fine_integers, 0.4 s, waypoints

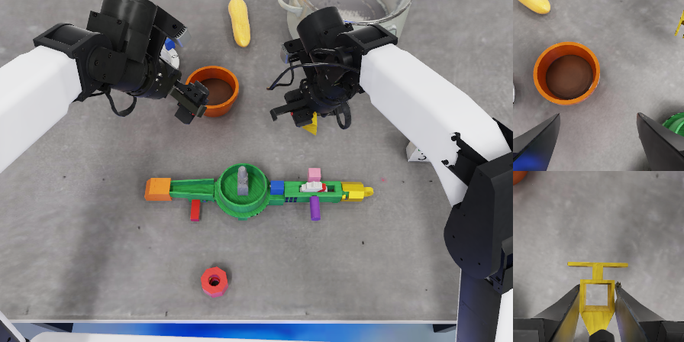R 442 -87 90, 29 14 -95, 40 -92 -2, 25. L 431 113 158, 45 -38 -81, -65 -76 0, 63. Camera 4 -1 706, 46 0 -89, 3 -100 2
44223,-8698,8962,-29568,-6178,-4835,2547,43084,11266,15819,26267,-9756,8527,6263

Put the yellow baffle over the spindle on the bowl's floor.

42377,-6906,10595,-28584,-9282,-4763,0,49826,14798,16000,25908,-9673,9135,5140
